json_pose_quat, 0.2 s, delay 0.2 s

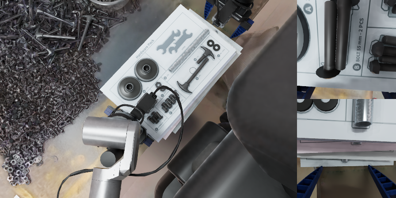R 256 -376 26, -1 31 -95, 100 5 0, 102. L 245 66 43, 2 -20 -98, -100 -9 0, 102. Camera 152 99 1002, 12 -13 -99, -74 -67 0
{"right": {"position": [0.256, -0.376, 0.026], "rotation": [0.114, -0.679, -0.717, -0.109], "gripper": 0.102}, "left": {"position": [0.245, 0.066, 0.043], "rotation": [0.069, 0.733, -0.672, 0.076], "gripper": 0.102}}

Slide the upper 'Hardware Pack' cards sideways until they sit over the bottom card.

{"right": {"position": [0.255, -0.371, 0.026], "rotation": [0.120, -0.679, -0.716, -0.111]}, "left": {"position": [0.234, 0.028, 0.049], "rotation": [0.076, 0.726, -0.678, 0.084]}}
